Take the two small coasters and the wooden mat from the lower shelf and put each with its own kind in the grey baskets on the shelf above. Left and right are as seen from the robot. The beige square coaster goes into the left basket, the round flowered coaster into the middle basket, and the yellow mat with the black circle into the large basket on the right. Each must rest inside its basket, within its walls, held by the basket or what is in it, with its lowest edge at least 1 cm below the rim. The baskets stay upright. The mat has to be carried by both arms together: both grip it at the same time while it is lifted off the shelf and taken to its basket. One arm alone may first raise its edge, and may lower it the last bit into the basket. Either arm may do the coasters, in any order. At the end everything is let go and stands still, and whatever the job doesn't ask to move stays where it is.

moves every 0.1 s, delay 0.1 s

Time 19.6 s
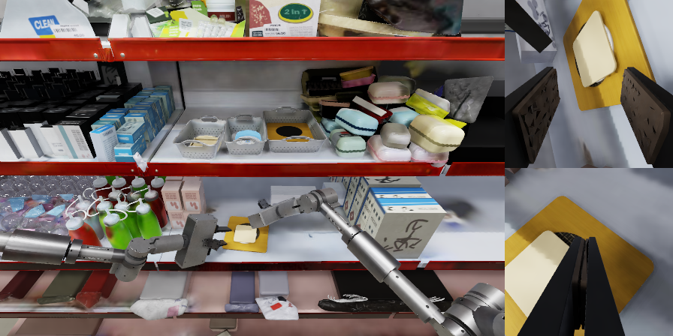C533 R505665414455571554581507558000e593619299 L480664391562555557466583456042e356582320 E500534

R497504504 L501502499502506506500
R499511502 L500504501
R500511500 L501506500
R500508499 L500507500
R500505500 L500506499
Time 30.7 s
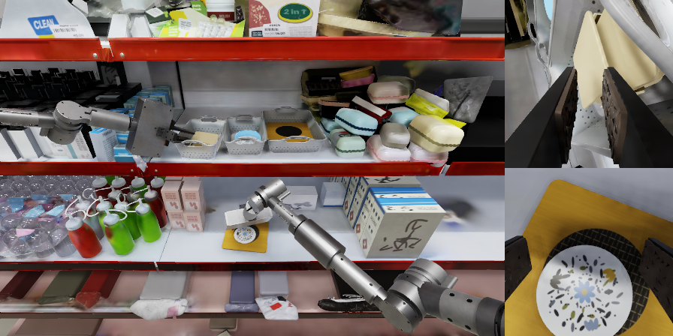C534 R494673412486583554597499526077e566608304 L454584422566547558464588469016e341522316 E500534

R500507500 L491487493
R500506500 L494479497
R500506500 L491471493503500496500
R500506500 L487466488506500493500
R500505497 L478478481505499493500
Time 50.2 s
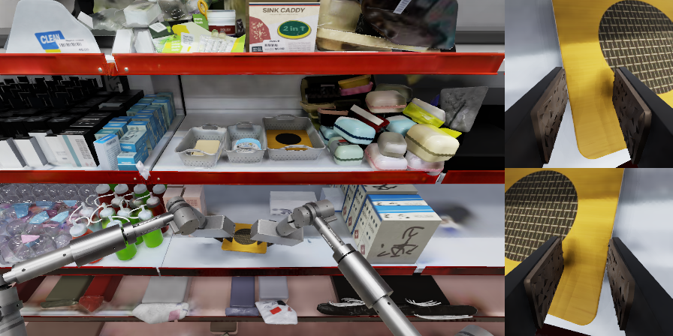C534 R512676398472585544596529504030e582621286 L479675401537586535592471475030e384607311 E500534

L502499500
R499498500 L502498500
R499499500 L502498499
R498499500 L502499499
R498498500 L502499500
R499498500 L502498500
L502498500
R498499500 L502499500
R498499500 L502499499
R499499488501498500500 L502498486501498499500
R500499477501496500500 L503498473501496499500
R501501464500494500500 L503500458500495499500
R500500456500493500500 L503501449500493499500
R501501463500494500500 L503501458500494500500
R500501474500496501500 L503501470500497500500
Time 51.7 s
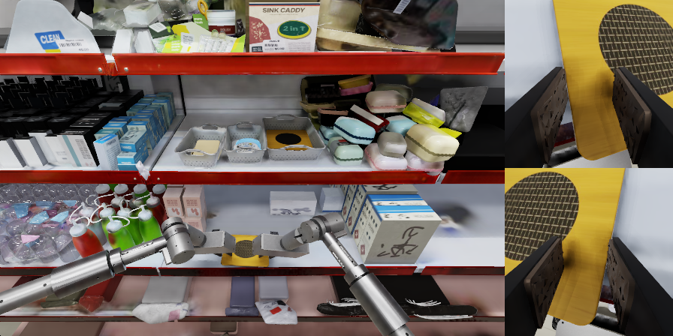C534 R513675383469585543595528513030e585626276 L479675384534585540594471484030e380613301 E500534

R499504486504498501500 L503503484504499499500
R499508493508500500500 L502507492508499499500
R499505496505500500509 L501505496505500499509
R499501498501500501509 L500502498501500499509
R499499499500500501514 L501499500500500500514
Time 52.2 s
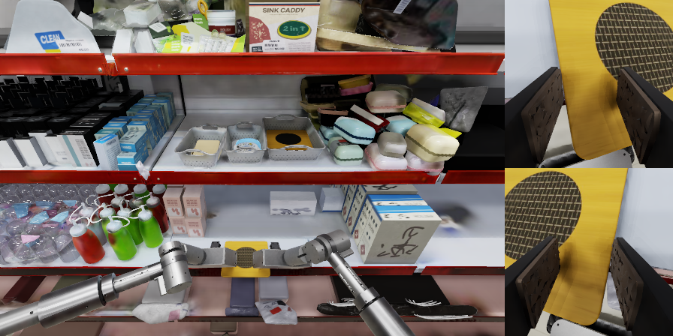C534 R512677377467582548595528517037e588628266 L480677377534582546594471483037e378617293 E500534

R500500499500499500511 L500499500500500500511
R505487494501497498500 L495486495501502502500
R509474490503496496500 L490474490503504503500
R508479486509487490500 L492479486509513510500
R505490482514479484500 L494490483514521516500
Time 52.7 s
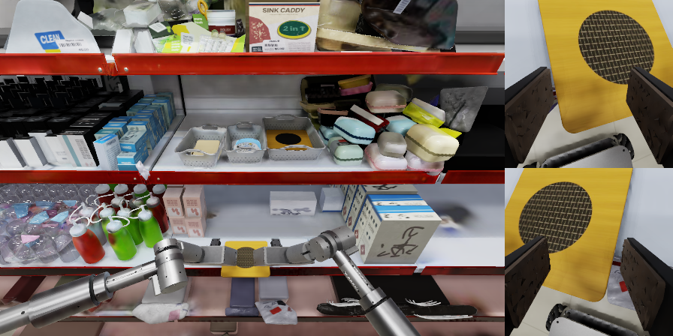C534 R513670375467580549594524524049e591629265 L481670374535581547593474475050e376616293 E500534

R504496482516477481500 L497496482516523518500
R503499483516477481500 L497498484516523518500
R502501484516477482500 L498499484516523518500
R502501484516477482500 L498499485516522518500
R502502485516477481496 L499501485517522519496
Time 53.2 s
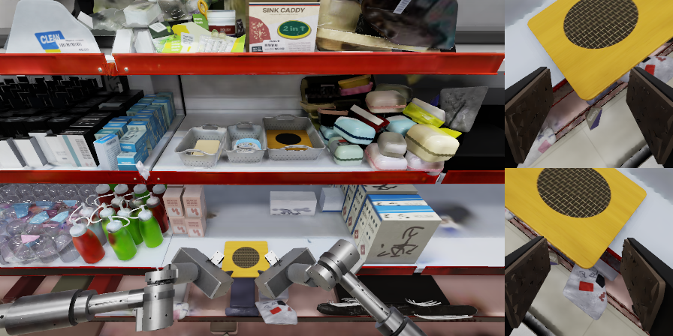C534 R514668366470576558579486559049e604630265 L479668366531577556579512440050e368611296 E500534

R502502486517478481500 L500501486517522519500
R501503487518479481500 L501502488518521519500
R500504488519479481500 L501502490519520518500
R498505491521482481500 L503504492521518518500
R497507494523484481500e512498498 L504505494522517519500
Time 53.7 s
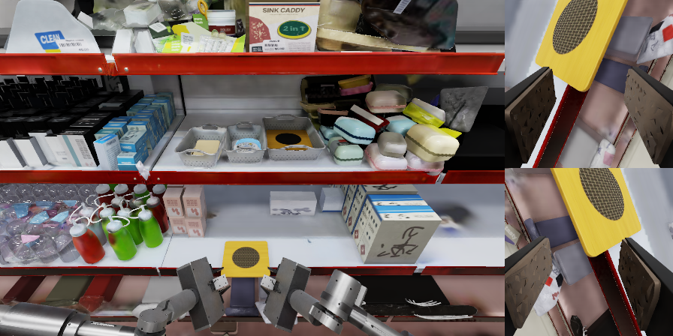C534 R514669359470564571535438570046e619628267 L480669358531565570535560428047e367607301 E500534

R494509498526486483500 L506508498525513518500
R493510503528489484500 L508509504528510515500
R494510502522493488500 L508508502522507511500
R494506501515495492500 L506505502515505508500
R498503501507498496500 L504502501507502503500
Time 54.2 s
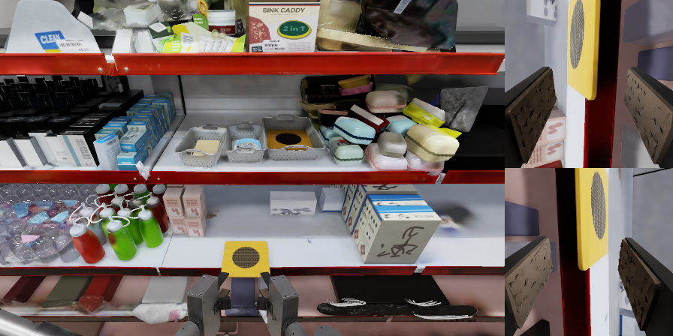C534 R510674359469538587502409540046e620628266 L482674359531540586502591458046e374609303 E500534

hold
hold
hold
hold
R499502505 L501500506
R497503512 L503502512
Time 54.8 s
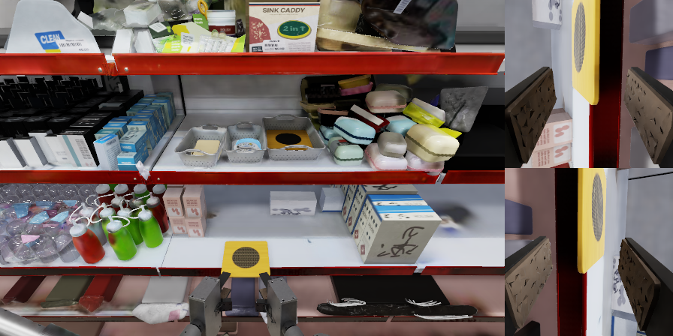C534 R510674359469535588500407537046e619628266 L482674360532536588500592462046e376610303 E500534

R496503519500499499500 L505503520501500501500
R494504523 L506504524
R495503519 L505503519
R496502513 L504501513
R499499508500500500495 L502498508500501500495
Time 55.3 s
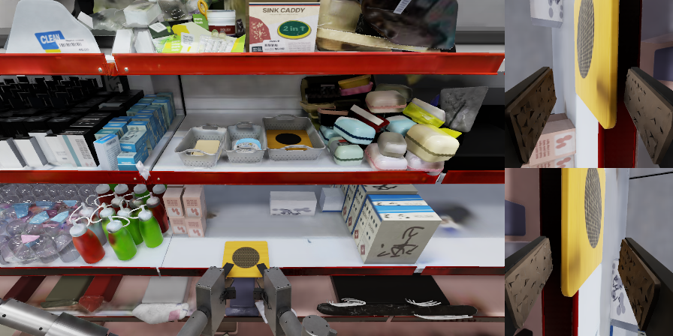C534 R508676368468535588498407537046e616628272 L484676369531536588499593463046e379609306 E500534

R500496504500500500495 L501495505500500500495
R500493504500500500490 L500493504500500500490
R500491504500500500490 L500492504500500500490
R500491505500500500490 L500490505500500500490
R500492505500500500490 L500490505500500500490
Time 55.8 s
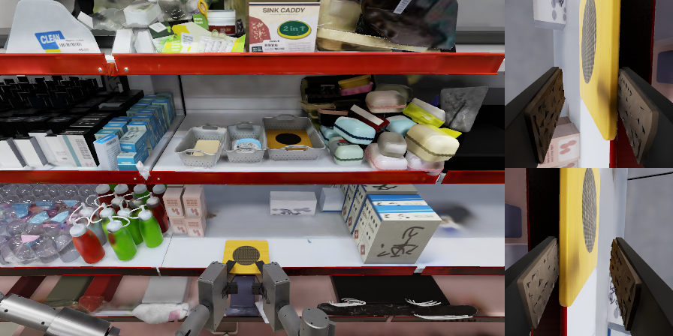C534 R507674371468535588499407537032e616628274 L486673371532536588500593462032e379608307 E500534

R500494504500500500490 L499493504500500500490
R501495502500500500490 L500495503500500500490
R501497501500500500490 L500497502500500500490
R500499501500500500490 L500498500500500500490
R500500500500500500492 L500499500500500500492
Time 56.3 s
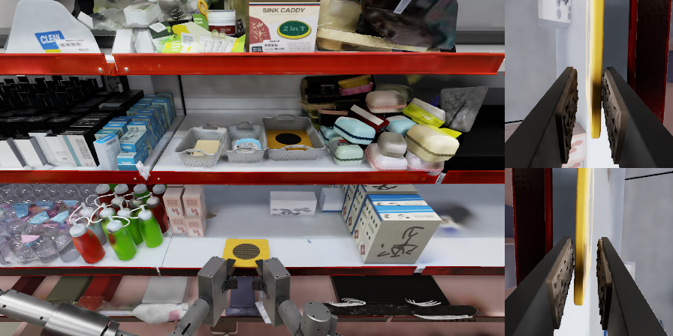C534 R507671372468535588499407537013e616627275 L485671373531536588500593462014e378607308 E500534

R500499500500500500494 L500499500500500500494
R500499500500500500495 L500499500500500500495
R501500500500500499495 L500500500500500500495
R500500500500500499495 L500500500500500500495
R500500500500500500495 L500499500500500500495
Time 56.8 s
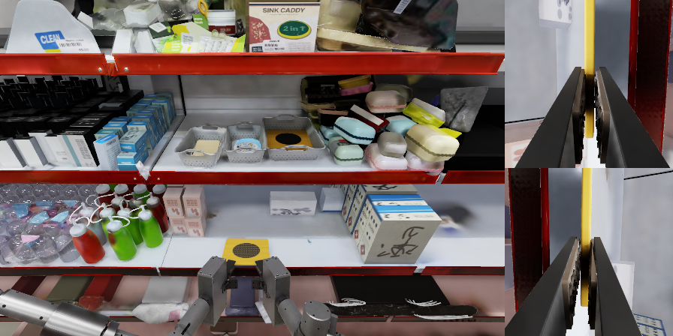C534 R507670372468535588500407537005e616627275 L485670373531536588500593462006e378607308 E500534

R500500500500500500505 L500499500500500500505
R504487492 L504487492
R508474484 L508475483501500500500
R513462475501499500500 L512462475501499500500
R516454471 L515454470
